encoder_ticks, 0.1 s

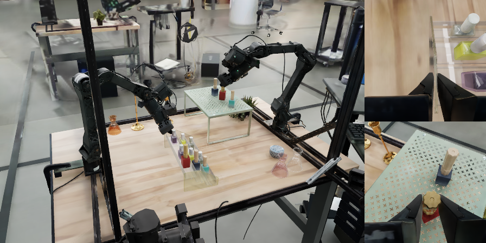R joints -10 69 67 -57 34 42, 146 -205 244, 62 32 -71, 46 -89 0, 17. L joints 16 92 54 -26 10 18, 69 98 84, -5 -49 -87, -100 8 1, 4. Camera -1062 483 789, 82 -32 -48, -37 -93 0
1932,2835,2810,1395,2429,2523,17,2225,3094,2668,1756,2166,2252,4

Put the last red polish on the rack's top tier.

1964,2873,2887,1346,2439,2544,0,2225,3094,2668,1756,2166,2252,0
